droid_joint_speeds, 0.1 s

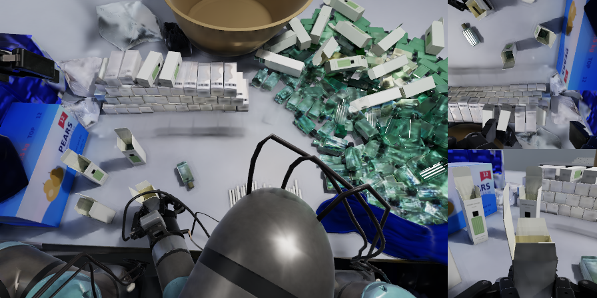R joints 154 -51 134 -230 -118 198, 243 210 63, 75 45 -49, 52 -86 0, 40. L joints 71 -126 113 -102 -82 -16, 374 352 402, 44 -1 -90, 2 100 0, 88. Camera 70 -6 756, 43 3 -90, 3 -100 -2

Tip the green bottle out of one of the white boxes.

[-0.01, 0.02, -0.01, -0.01, 0.01, -0.01, 0.54, 0.00, 0.00, 0.00, 0.00, 0.00, 0.00, 0.00]
